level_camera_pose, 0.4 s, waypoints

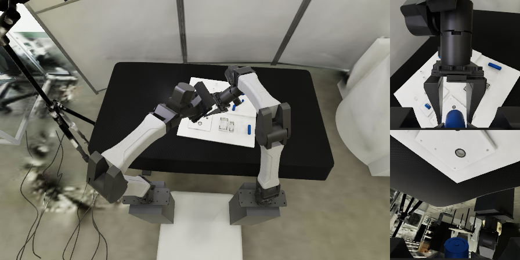R 28 763 497, -72 67 -20, 49 28 -83, 43. L 17 735 481, 62 57 54, 50 25 -83, 29. Camera 955, -1 88 47, 100 1 0
R507691374428567480549528417043 L504684370562557554550525417029

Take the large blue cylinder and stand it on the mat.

R514688376428566480548528417044 L504684370563556554550524417000
